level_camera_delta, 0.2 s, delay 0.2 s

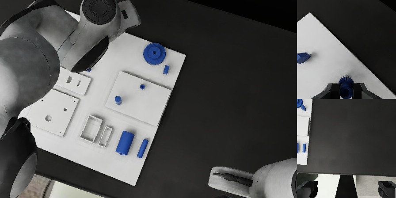R 206 803 -1, -1 100 -2, 96 1 -27, 78. L -121 1054 412, -8 98 18, 92 0 40, 15. Camera 1109, 0 98 22, 100 0 0

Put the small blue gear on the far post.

L499507502500500500485
